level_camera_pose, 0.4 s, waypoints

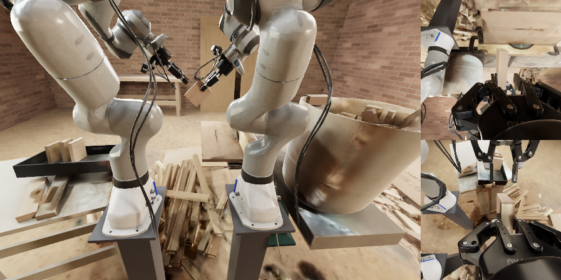R -29 170 899, -70 71 -5, -7 0 100, 24. L -113 137 890, 71 71 5, -7 0 100, 45. Camera 533, 1 45 89, 100 -3 0
R493542475430571495493500600024 L472534473571571505493500600045

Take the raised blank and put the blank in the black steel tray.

R492542475429571495493501600000 L481543474571571505492500600045
